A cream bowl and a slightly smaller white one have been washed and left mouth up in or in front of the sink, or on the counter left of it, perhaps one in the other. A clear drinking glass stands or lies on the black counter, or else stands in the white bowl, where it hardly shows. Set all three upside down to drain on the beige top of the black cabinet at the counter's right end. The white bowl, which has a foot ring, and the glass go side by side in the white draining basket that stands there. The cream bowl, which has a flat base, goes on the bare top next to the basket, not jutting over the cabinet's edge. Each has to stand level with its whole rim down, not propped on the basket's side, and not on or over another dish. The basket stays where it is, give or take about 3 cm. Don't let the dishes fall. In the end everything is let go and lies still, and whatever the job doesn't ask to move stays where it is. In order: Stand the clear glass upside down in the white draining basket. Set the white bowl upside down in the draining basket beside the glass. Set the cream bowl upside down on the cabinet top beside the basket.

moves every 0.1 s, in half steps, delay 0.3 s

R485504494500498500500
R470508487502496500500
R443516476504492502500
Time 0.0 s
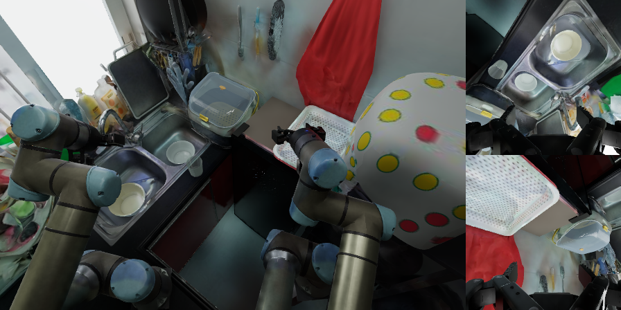C556 R543662387494552585400501492088 L395665373497588548400500493088

R426522472504490502500
R409526466504486502500
R405528465504486502500
R397536464506484503500
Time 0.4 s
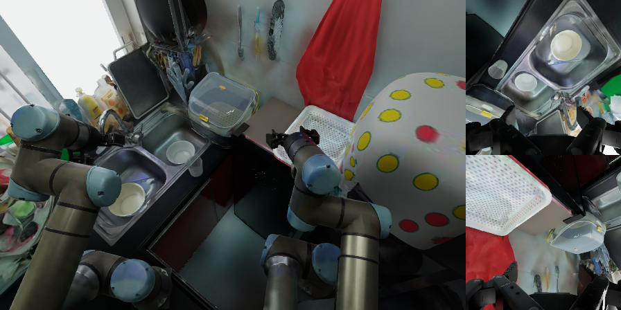C556 R534664383490550586401501488088 L395665373497588548400500493088

R391544464508484503500
R386562473513484505500
R387574481515484504500
R395588496515484506500
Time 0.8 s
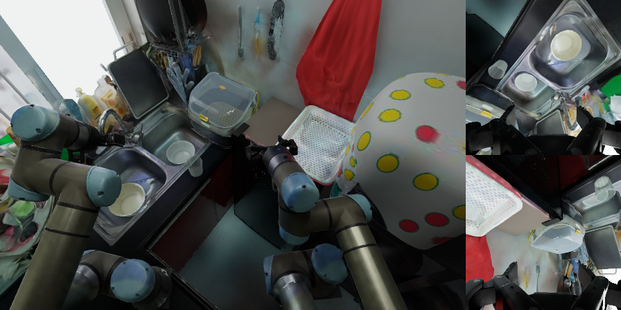C556 R516670377481546587402500478088 L395665373497588548400500493088

R406590503515484506500
R423590513515486506500
R433584514515488506500
R442584519515490506500
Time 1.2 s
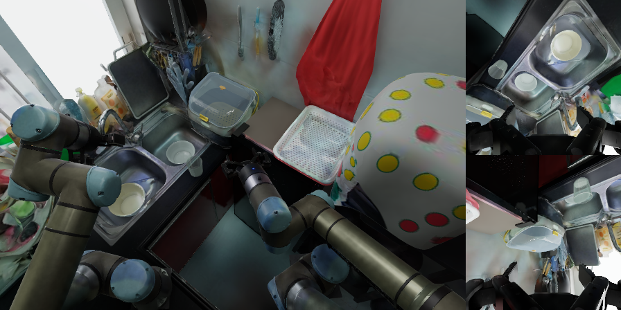C556 R496684375470536588405499469088 L395665373497588548400500493088

R442586521515490506500
R448586524513490505500
R450582524513490505500
R450582524515490506500
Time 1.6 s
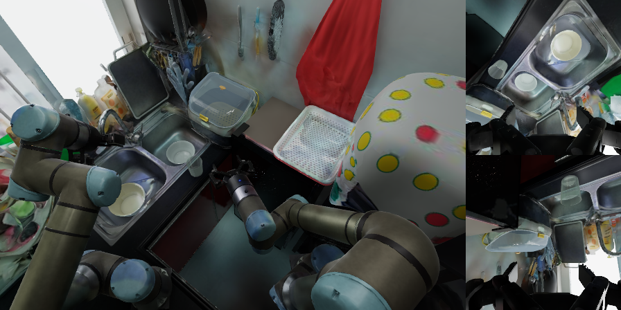C556 R485699378463526589408498462088 L395665373497588548400500493088

R446586524515490506500
R443594527517490506500
R439598529517488508500
R437612533517488508500
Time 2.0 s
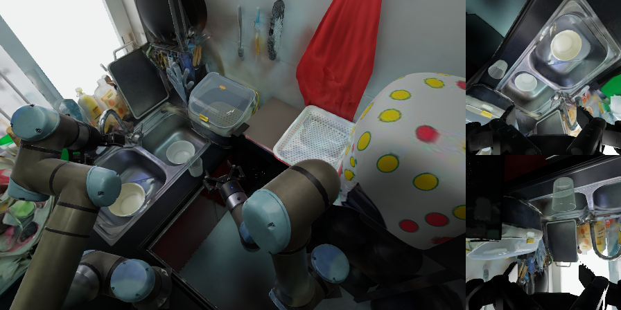C556 R475714383456516588410499456088 L395665373497588548400500493088

R438618535517488508500
R452620536513494505500
R463616530508496503500
R478588523
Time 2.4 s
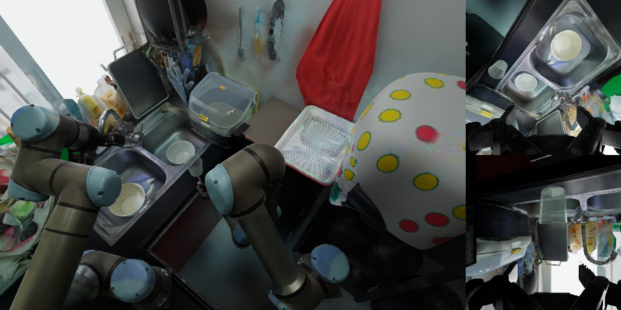C556 R464733389449504586414499449088 L395665373497588548400500493088

R486566516
R495530509
R498514504
hold
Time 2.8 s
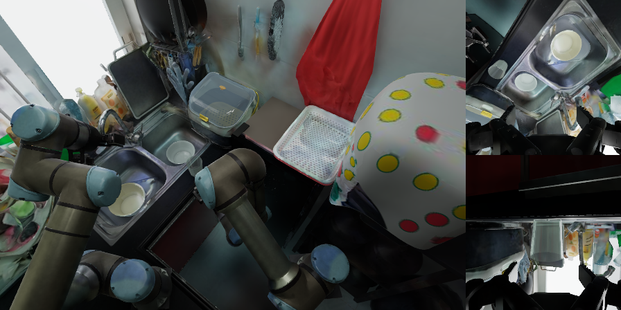C556 R459750393448500585415500448088 L395665373497588548400500493088

hold
R492510515
R483518528
R468528552
R458532567
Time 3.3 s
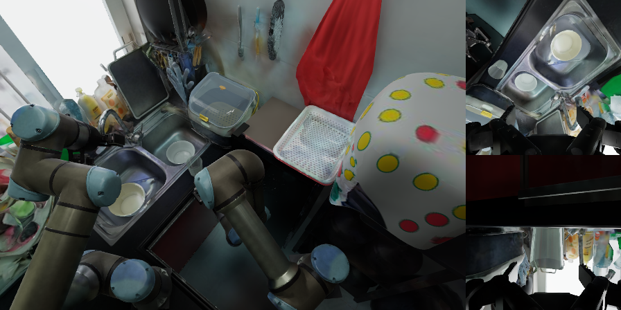C556 R458752394448500585415500448088 L395665373497588548400500493088

R458522569
R463512561
R471504548
R473502543
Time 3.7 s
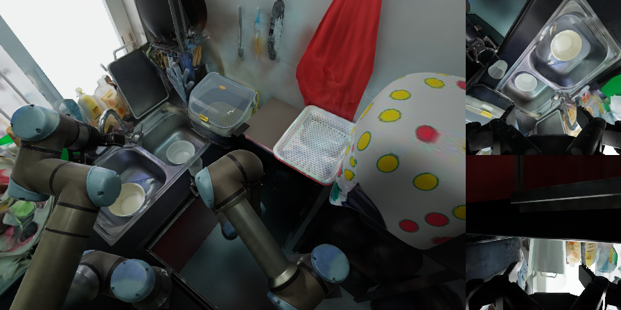C556 R452756404448499585415500448088 L395665373497588548400500493088

R487502526500500498460
R495502511500500498460
R502502500498500500460
R500500500498500500460
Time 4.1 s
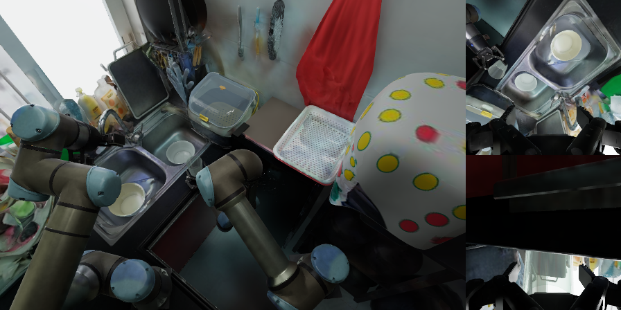C556 R446757413448500585415500448087 L395665373497588548400500493088

R500500500500500500460
R500500500500500500460
R500500500500500500460
hold
